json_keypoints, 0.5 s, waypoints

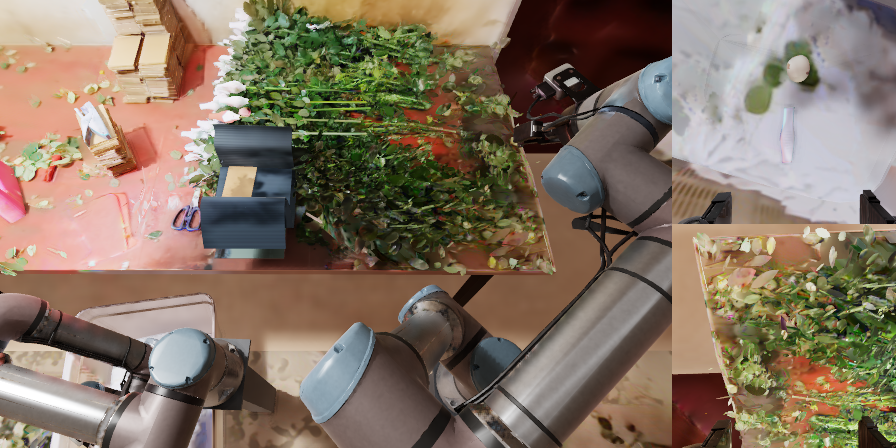R 378 -365 1214, 50 -1 -87, 1 100 -1, 88. L -98 694 415, -12 21 -97, -86 -50 0, 88. Camera -127 3 1795, 47 2 -88, 4 -100 0
{"right": {"points": [317.8, -363.8, 1318.2, 377.3, -419.2, 1214.9, 377.9, -311.7, 1213.5]}, "left": {"points": [-83.3, 668.2, 531.4, -144.7, 666.5, 415.1, -51.8, 720.7, 415.0]}}

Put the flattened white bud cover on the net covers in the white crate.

{"left": {"points": [-83.4, 668.4, 529.7, -144.7, 666.5, 413.4, -51.8, 720.7, 413.3]}}
